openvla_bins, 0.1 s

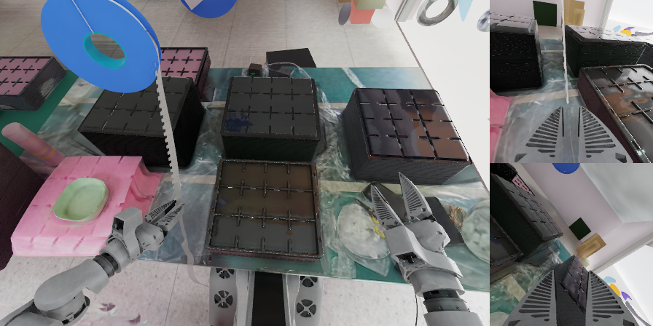R 358 54 537, 8 -73 68, 59 -51 -62, 58. L -217 138 697, 39 -37 84, 92 22 -33, 28. Camera 780, -5 -52 -85

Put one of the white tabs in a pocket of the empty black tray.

128 128 128 128 128 128 127 128 128 128 128 128 128 64
